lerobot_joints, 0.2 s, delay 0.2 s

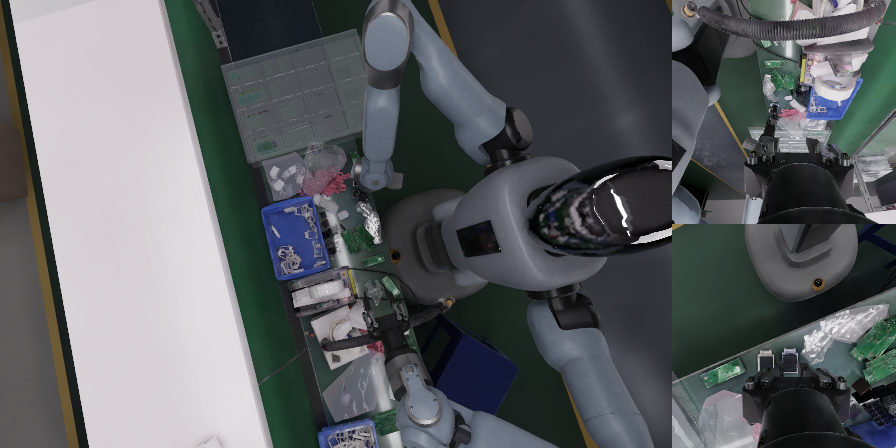R joints -112 -50 41 130 -6 -9 -32, 284 -257 20, 8 -4 -100, 39 92 -1, 23. L joints 80 41 -59 -115 90 -16 -52, 358 50 368, 0 -71 -70, 100 0 0, 45. Camera 436 -23 1200, -4 -13 -99, -96 27 0
{"right_j1.pos": -112.0, "right_j2.pos": -50.1, "right_j3.pos": 40.8, "right_j4.pos": 130.0, "right_j5.pos": -6.5, "right_j6.pos": -8.7, "right_j7.pos": -31.8, "right_grip.pos": 22, "left_j1.pos": 80.3, "left_j2.pos": 40.6, "left_j3.pos": -59.4, "left_j4.pos": -115.0, "left_j5.pos": 89.5, "left_j6.pos": -16.2, "left_j7.pos": -51.6, "left_grip.pos": 44}

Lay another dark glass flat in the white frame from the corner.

{"right_j1.pos": -112.0, "right_j2.pos": -50.1, "right_j3.pos": 40.8, "right_j4.pos": 130.0, "right_j5.pos": -6.5, "right_j6.pos": -8.7, "right_j7.pos": -31.8, "right_grip.pos": 33, "left_j1.pos": 80.3, "left_j2.pos": 40.6, "left_j3.pos": -59.4, "left_j4.pos": -115.0, "left_j5.pos": 89.5, "left_j6.pos": -16.2, "left_j7.pos": -51.6, "left_grip.pos": 43}
